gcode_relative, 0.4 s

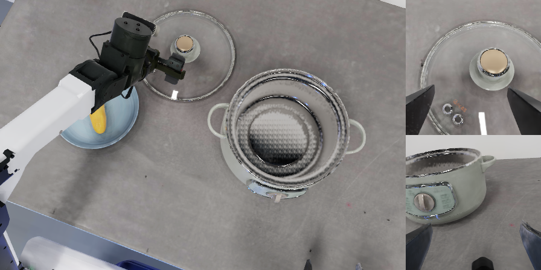R 233 -253 118, 94 24 -22, 22 -97 -14, 88. L 541 197 97, 69 -7 -72, -12 -99 -1, 75. Camera 227 -10 804, 23 8 -97, 33 -95 0

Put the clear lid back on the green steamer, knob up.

T2 G91 G1 X10.3 Y-11.3 Z-6.6 A-0.1 B-1.0 C-2.5 S76.3
